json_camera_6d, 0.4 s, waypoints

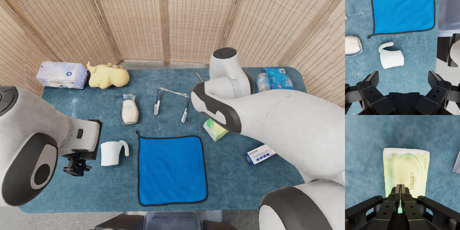R 207 -6 818, 16 55 82, 56 63 -53, 1. L -248 113 564, 3 40 92, -3 92 -40, 85. Camera 866, -2 -36 -93
{"right": {"position": [0.207, -0.006, 0.818], "rotation": [0.811, -0.548, 0.204, 0.562, 0.634, -0.532], "gripper": 0.001}, "left": {"position": [-0.248, 0.113, 0.564], "rotation": [0.999, 0.014, -0.035, -0.027, 0.916, -0.400], "gripper": 0.085}}

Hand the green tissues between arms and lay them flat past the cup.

{"right": {"position": [0.205, 0.004, 0.848], "rotation": [0.812, -0.548, 0.204, 0.561, 0.633, -0.533], "gripper": 0.000}, "left": {"position": [-0.248, 0.113, 0.564], "rotation": [0.999, 0.014, -0.035, -0.027, 0.916, -0.400], "gripper": 0.085}}
